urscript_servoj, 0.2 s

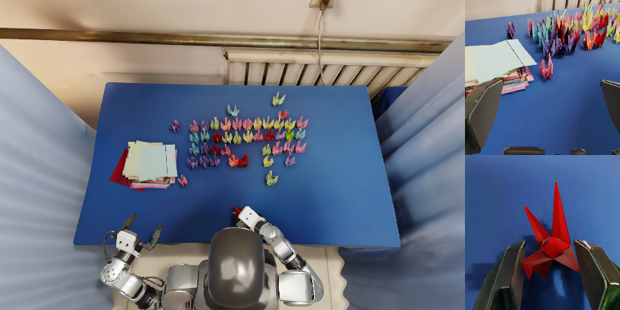R joints -11 -25 32 -34 6 46 21, 212 -2 32, 47 67 -58, 82 -58 -1, 37. L joints 12 18 79 -42 -23 49 -83, 150 284 182, 90 -33 -27, -34 -94 2, 82. Camera 64 28 1048, 35 0 -94, 5 -100 2
servoj([-0.1834, -0.4302, 0.5503, -0.5937, 0.1121, 0.8076, 0.3644]) # right
rq_move(138) # right
servoj([0.2137, 0.3097, 1.3853, -0.7253, -0.4051, 0.8594, -1.4523]) # left
rq_move(0) # left

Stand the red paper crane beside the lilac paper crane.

rq_move(144) # right
